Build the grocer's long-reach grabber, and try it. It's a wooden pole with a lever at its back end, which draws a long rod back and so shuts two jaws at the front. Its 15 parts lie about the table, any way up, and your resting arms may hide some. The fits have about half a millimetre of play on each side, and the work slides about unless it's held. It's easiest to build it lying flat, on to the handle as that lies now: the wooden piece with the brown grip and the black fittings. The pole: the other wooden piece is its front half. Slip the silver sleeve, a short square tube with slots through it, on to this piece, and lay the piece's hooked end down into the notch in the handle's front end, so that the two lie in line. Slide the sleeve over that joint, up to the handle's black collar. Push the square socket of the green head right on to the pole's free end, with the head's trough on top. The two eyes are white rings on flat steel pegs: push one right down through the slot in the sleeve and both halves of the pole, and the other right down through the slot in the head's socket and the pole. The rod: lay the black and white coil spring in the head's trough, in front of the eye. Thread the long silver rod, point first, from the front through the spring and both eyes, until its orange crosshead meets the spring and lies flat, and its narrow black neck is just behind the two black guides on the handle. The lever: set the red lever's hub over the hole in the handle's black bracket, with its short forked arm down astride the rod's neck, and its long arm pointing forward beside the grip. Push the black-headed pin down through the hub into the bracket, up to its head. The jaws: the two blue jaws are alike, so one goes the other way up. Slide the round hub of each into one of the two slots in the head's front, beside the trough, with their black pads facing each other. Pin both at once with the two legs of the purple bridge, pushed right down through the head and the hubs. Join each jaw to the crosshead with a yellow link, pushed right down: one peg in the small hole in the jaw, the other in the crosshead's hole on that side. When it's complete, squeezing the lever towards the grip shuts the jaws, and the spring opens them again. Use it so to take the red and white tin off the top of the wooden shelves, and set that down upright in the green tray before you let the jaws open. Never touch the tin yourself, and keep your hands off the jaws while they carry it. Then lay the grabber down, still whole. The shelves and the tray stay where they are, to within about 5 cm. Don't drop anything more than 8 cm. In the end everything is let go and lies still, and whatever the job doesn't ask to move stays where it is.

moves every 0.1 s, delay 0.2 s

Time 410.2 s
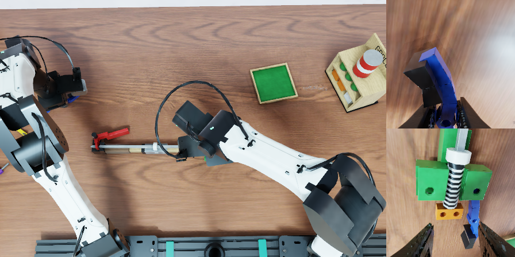C571 R509708307508595531497469595037 L396719349506600503529501404015

R491492469531553530500 L568466485507511501490
R489491470531552536500 L578477482505512500490
R490493471529549543500 L579483479505512499490
R489494472527546549500 L578483478505511499490
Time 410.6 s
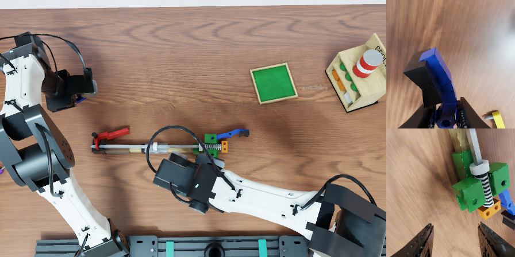C571 R501708293505585553546451574037 L414711343505600506520505402015

R491500474523542552500 L578483478505510498490
R491504475520539554500 L578483479506510498490
R497506482516532545500 L578485478506509497490
R500500500500500500500 L500500500500500500490
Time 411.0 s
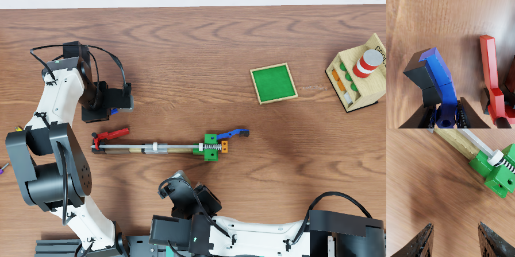C571 R493708283492573568586471542037 L439710334506600505506504400015

R500500500500500500500 L500500500500500500490
R499497499502499502500 L493499504
R502496502503502504500 L510492502503504501490
R505497505503503502500 L509492501503504500490
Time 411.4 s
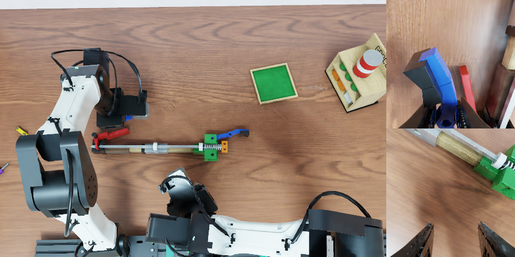C571 R491709283489574567588476541037 L443712332507600502505502400015

R505497505503503501500 L505492501503503500490
R506497505503502501500 L505492501503503500490
R505497505503502501500 L505492501503503500490
R510496511503505501500 L505492501503502500490
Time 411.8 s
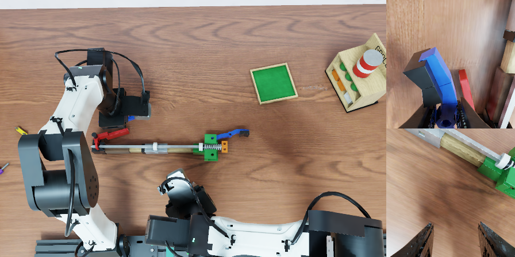C571 R491709283489574567588477541037 L444712332507600502504502400015

R514494517503507501500 L505492501503502500490
R523490530503512501500 L505492501503503500490
R533487542503517501500 L505492501503503500490
R537483548504519502500 L505492501503503500490
R537481548504520502500 L505492501503502500490
